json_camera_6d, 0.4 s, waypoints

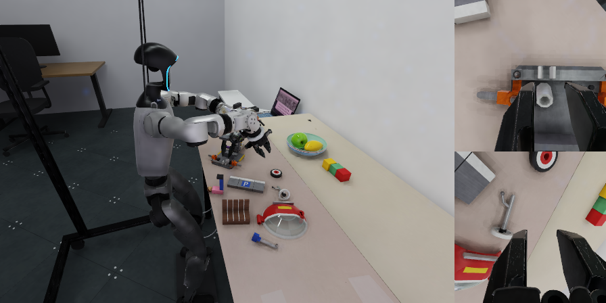R 139 6 822, 47 67 58, 70 -68 22, 22. L -5 14 990, -23 97 8, -89 -24 38, 23. Camera 587, 0 -85 -53
{"right": {"position": [0.139, 0.006, 0.822], "rotation": [-0.542, -0.303, 0.784, 0.698, -0.682, 0.219], "gripper": 0.022}, "left": {"position": [-0.005, 0.014, 0.990], "rotation": [-0.383, -0.018, -0.924, -0.895, -0.241, 0.376], "gripper": 0.023}}

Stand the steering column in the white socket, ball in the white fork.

{"right": {"position": [0.179, 0.085, 0.832], "rotation": [-0.228, -0.313, 0.922, 0.831, -0.557, 0.017], "gripper": 0.022}, "left": {"position": [-0.005, 0.014, 0.990], "rotation": [-0.383, -0.018, -0.923, -0.895, -0.241, 0.376], "gripper": 0.023}}
